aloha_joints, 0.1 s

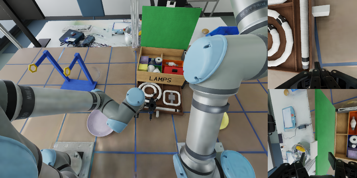R joints 93 -56 34 -94 -95 -259, 804 -208 473, 42 -5 -91, -90 13 -42, 60. L joints -129 -103 -132 -23 98 -301, 311 -9 42, 23 -3 -97, -96 14 -24, 0. Camera 1 -5 750, 55 3 -83, 1 -100 -2
[-2.252, -1.804, -2.296, -0.406, 1.705, -5.249, 0.00, 1.620, -0.969, 0.594, -1.634, -1.653, -4.525, 0.68]

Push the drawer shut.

[-2.241, -1.846, -2.267, -0.351, 1.722, -5.233, 0.00, 1.620, -0.969, 0.594, -1.634, -1.653, -4.525, 0.68]
